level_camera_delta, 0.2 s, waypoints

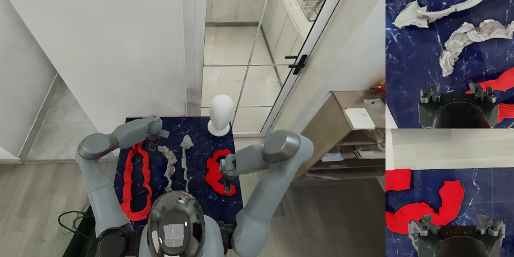R 189 1223 409, 0 100 0, 0 0 -100, 96. L -234 1216 662, -8 99 13, -28 11 -95, 67. Camera 1344, 0 84 55, 100 0 0

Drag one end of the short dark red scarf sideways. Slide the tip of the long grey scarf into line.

R506501502500499500501 L500501507500501501500
